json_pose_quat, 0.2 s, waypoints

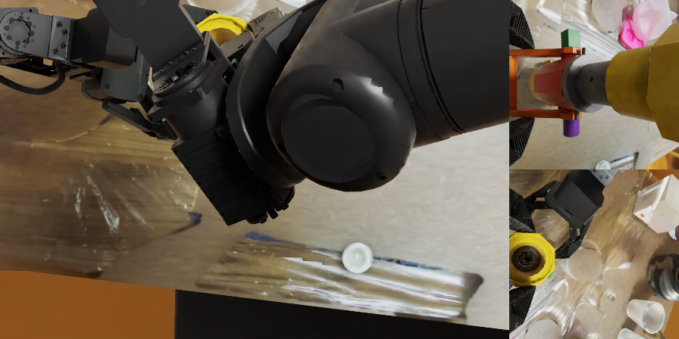R 308 2 200, 43 28 -86, 53 -85 -1, 60. L 309 34 30, -7 -69 -72, -100 10 0, 78. Camera 146 -210 901, 8 25 -96, 2 -97 -25
{"right": {"position": [0.308, 0.002, 0.200], "rotation": [0.079, -0.927, -0.265, -0.253], "gripper": 0.060}, "left": {"position": [0.309, 0.034, 0.030], "rotation": [0.278, 0.623, -0.686, 0.253], "gripper": 0.078}}

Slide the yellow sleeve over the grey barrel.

{"right": {"position": [0.307, 0.002, 0.193], "rotation": [0.078, -0.928, -0.265, -0.251], "gripper": 0.020}, "left": {"gripper": 0.037}}
